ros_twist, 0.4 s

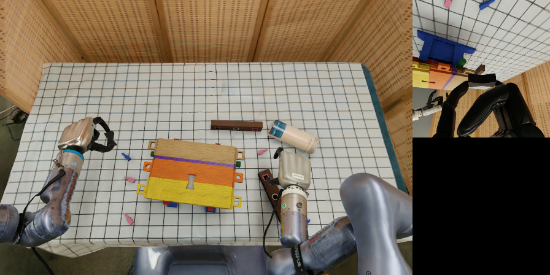R 390 -223 146, 27 53 -80, 94 -33 10, 59, tips -26 92 121, -40 139 137, -40 85 90, -52 87 72, -66 87 59. L 461 255 204, 26 -66 -71, 93 38 0, 43, tips 18 93 116, 40 128 138, 33 85 81, 45 87 64, 61 89 53. Camera 204 -32 850, 37 1 -93, 1 -100 -1

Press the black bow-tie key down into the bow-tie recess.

right_twist: {linear: {x: -0.023, y: -0.036, z: -0.031}, angular: {x: 0.01, y: 0.08, z: -0.36}}
right_gripper: {position: 0.057}
right_thumb: {thumb_x: 0.000, thumb_y: 0.000, thumb_z: 0.000}
right_index: {index_x: 0.000, index_y: 0.000, index_z: 0.000}
right_middle: {middle_x: 0.000, middle_y: 0.000, middle_z: 0.000}
right_ring: {ring_x: 0.000, ring_y: 0.000, ring_z: 0.000}
right_little: {little_x: 0.000, little_y: 0.000, little_z: 0.000}
left_twist: {linear: {x: -0.027, y: -0.113, z: 0.013}, angular: {x: 0.02, y: 0.01, z: -0.21}}
left_gripper: {position: 0.027}
left_thumb: {thumb_x: 0.000, thumb_y: 0.000, thumb_z: 0.000}
left_index: {index_x: 0.000, index_y: 0.000, index_z: 0.000}
left_middle: {middle_x: 0.000, middle_y: 0.000, middle_z: 0.000}
left_ring: {ring_x: 0.000, ring_y: 0.000, ring_z: 0.000}
left_little: {little_x: 0.000, little_y: 0.000, little_z: 0.000}
